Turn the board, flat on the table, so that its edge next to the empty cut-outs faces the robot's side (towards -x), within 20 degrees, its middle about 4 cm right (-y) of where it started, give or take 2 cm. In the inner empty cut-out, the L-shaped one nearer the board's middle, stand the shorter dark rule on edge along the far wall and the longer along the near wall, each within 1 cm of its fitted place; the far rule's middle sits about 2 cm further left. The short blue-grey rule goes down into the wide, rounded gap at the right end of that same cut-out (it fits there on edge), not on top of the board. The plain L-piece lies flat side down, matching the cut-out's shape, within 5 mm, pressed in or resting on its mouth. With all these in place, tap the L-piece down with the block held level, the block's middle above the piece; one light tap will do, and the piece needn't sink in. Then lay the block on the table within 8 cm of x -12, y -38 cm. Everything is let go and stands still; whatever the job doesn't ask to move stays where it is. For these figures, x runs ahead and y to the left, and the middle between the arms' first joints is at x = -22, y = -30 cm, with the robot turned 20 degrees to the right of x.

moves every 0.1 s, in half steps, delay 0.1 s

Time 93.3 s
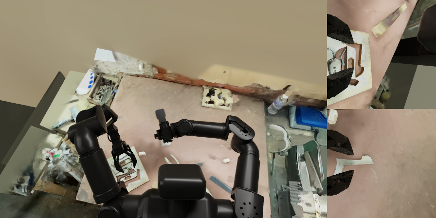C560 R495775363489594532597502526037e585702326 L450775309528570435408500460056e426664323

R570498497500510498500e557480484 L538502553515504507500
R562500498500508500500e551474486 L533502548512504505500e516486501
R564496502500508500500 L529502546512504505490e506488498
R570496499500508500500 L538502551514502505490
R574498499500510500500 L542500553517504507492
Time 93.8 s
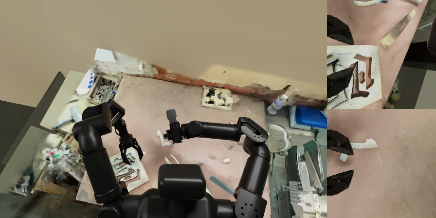C560 R510775362492594532598502519037e597699322 L458775321524578442408500462052e431661324

R576498499500510498500 L540500553519506507490e518482497
R576498499500510498500 L542500557519506507492e506486494
R576498499502510500500 L548498555518504505494
R576498497502510500500e555480462 L546500555521504507500
R578498495500510500500e553478460 L544500555521506507500e512488497
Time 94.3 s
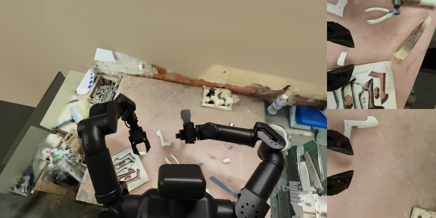C560 R528775361495594533599501511037e611697314 L468776335517588455406500465041e437657323

R578494499500510498500 L544500553521506507500e498496496
R576496499500510498500 L546500551520506505500
R576498497500508500500 L546500551523506506500
R576498497500508500500 L542502551523506506500e508496499
R578496499500510498500 L540500549521506507500e496504500
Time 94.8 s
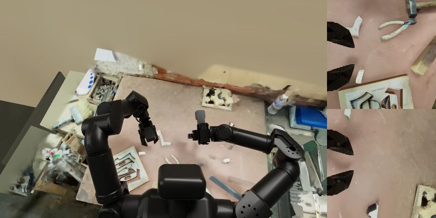C560 R545774360498594533600501505037e622694305 L478776347510595470405500468040e441655323

R576496499500510498500 L543500545520504505500
R572496499502510500500 L541502541520506505500
R546498499502506500500 L524502524512506503500e492510505
R538498497500504500500 L518500521510504503500e478516506
R538498497500504500500 L523504520510502501500
